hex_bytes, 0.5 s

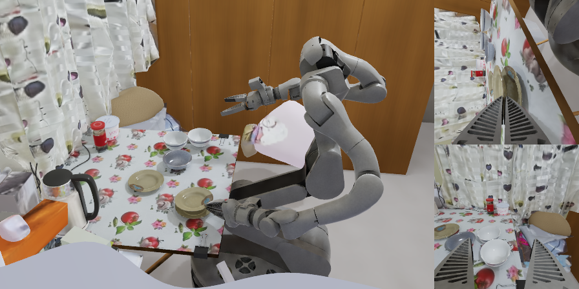R 36 1043 1837, -92 35 14, 15 0 99, 119. L -32 1194 1319, -68 36 64, 26 93 -25, 3. Camera 1251, 0 56 83, 100 0 0

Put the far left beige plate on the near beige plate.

8008008008008008000268068AC839800800800FFF
